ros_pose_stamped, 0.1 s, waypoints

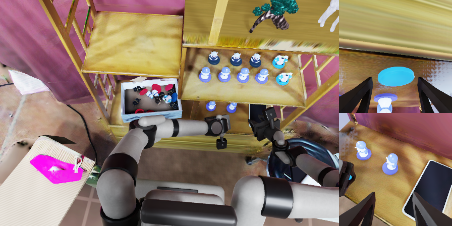R 417 -307 122, 74 41 -53, 49 -87 0, 47. L 430 -143 17, 38 16 -91, -25 97 7, 56. Camera -28 40 1135, 41 1 -91, 6 -100 1
right_pose: {position: {x: 0.4169, y: -0.3067, z: 0.1217}, orientation: {x: -0.846, y: -0.221, z: -0.471, w: 0.120}}
right_gripper: {position: 0.0466}
left_pose: {position: {x: 0.4301, y: -0.1431, z: 0.0167}, orientation: {x: -0.114, y: 0.970, z: 0.059, w: 0.204}}
left_gripper: {position: 0.0564}

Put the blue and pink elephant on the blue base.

right_pose: {position: {x: 0.4174, y: -0.3070, z: 0.1218}, orientation: {x: -0.845, y: -0.218, z: -0.473, w: 0.122}}
right_gripper: {position: 0.0470}
left_pose: {position: {x: 0.4111, y: -0.1437, z: 0.0403}, orientation: {x: -0.116, y: 0.971, z: 0.057, w: 0.203}}
left_gripper: {position: 0.0574}
